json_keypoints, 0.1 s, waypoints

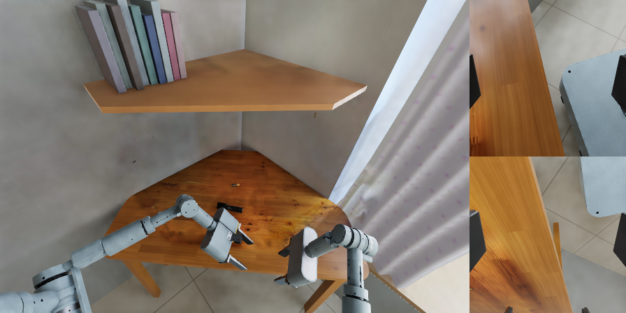R 358 -165 109, 10 33 -94, -96 29 0, 88. L 398 -39 118, -21 -66 -72, -96 29 1, 88. Base. Head 0 41. Camera 70 0 875, 76 1 -66, 1 -100 1
{"right": {"points": [346.1, -204.3, 221.7, 409.6, -180.9, 108.8, 306.3, -149.5, 108.8]}, "left": {"points": [422.8, 40.5, 204.3, 346.3, -23.5, 118.6, 449.1, -55.1, 117.9]}, "base": [0.0, 0.0, 0.000], "head": [0.001, 0.721]}

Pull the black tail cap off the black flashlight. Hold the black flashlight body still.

{"right": {"points": [346.6, -204.8, 221.4, 409.3, -181.5, 108.1, 306.4, -149.6, 109.0]}, "left": {"points": [422.7, 40.0, 204.3, 346.2, -24.0, 118.6, 449.0, -55.6, 117.9]}, "base": [18.9, 3.5, 0.007]}
